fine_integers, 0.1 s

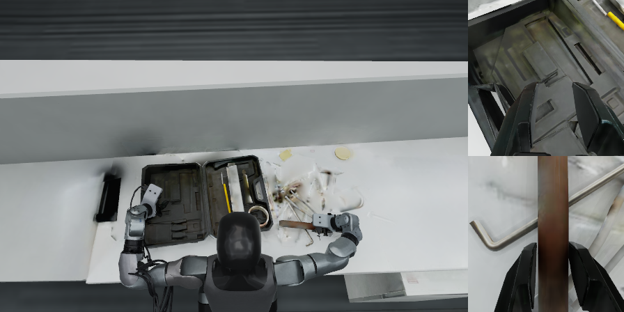R 216 -317 27, 11 51 -86, 99 -10 7, 27. L 269 297 147, 64 -32 -69, -44 -90 1, 31. Camera -117 32 1144, 51 0 -86, 2 -100 2
21595,-31656,2704,-20294,-18710,-6286,2716,26863,29733,14700,26642,-6043,11289,3141

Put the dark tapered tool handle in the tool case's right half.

21611,-31699,2924,-20302,-18728,-6321,0,26851,29723,14693,26636,-6041,11285,3020
